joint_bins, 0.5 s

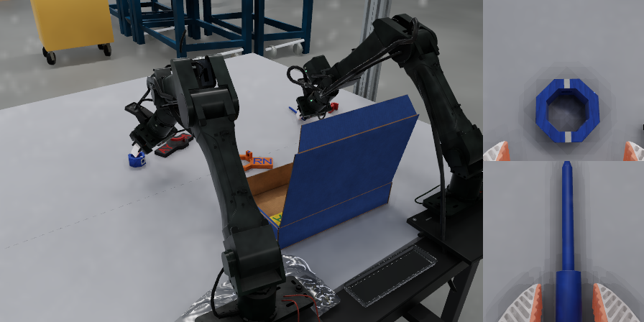R joints 1 133 86 -1 6 7, 572 -312 16, 66 -12 -74, -17 -99 1, 29. L joints -8 139 111 -29 -21 -31, 590 233 59, 57 26 -78, 43 -90 1, 63. Camera -404 589 625, 71 -48 -51, -56 -83 0

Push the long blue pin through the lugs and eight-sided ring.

128 124 131 125 128 127 11 128 136 117 165 115 131 180
